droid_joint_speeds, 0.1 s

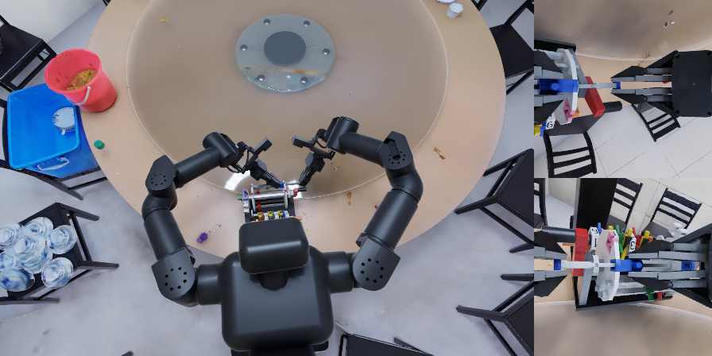R joints -97 -40 125 -84 -68 30 74, 359 -159 174, -61 50 -62, 72 1 -70, 12. L joints -80 27 -101 -80 82 41 -52, 361 -49 177, -50 -71 -50, -71 1 70, 18. Camera 10 4 1258, 33 -1 -94, -9 -100 -2

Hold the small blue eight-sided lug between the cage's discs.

[0.02, 0.11, -0.05, 0.00, -0.09, 0.08, -0.09, 1.00, 0.00, 0.00, 0.00, 0.00, 0.00, 0.00, 0.00, 1.00]
